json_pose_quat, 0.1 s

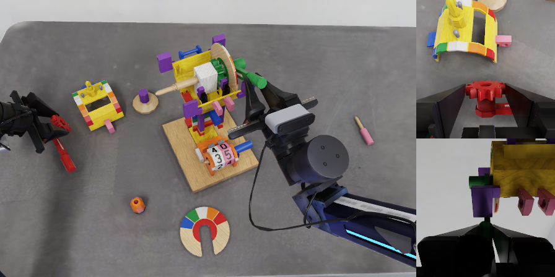R 376 -89 280, 88 42 23, -43 90 1, 18. L 417 341 67, 37 -46 -80, -82 -57 -6, 53. Camera 8 -2 700, 51 -2 -86, 0 -100 2
{"right": {"position": [0.376, -0.089, 0.280], "rotation": [0.765, -0.135, 0.604, 0.176], "gripper": 0.018}, "left": {"position": [0.417, 0.341, 0.067], "rotation": [0.122, 0.837, -0.449, 0.289], "gripper": 0.053}}

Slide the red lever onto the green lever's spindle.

{"right": {"rotation": [0.765, -0.135, 0.605, 0.175], "gripper": 0.000}, "left": {"position": [0.416, 0.339, 0.083], "rotation": [0.113, 0.826, -0.462, 0.302], "gripper": 0.011}}
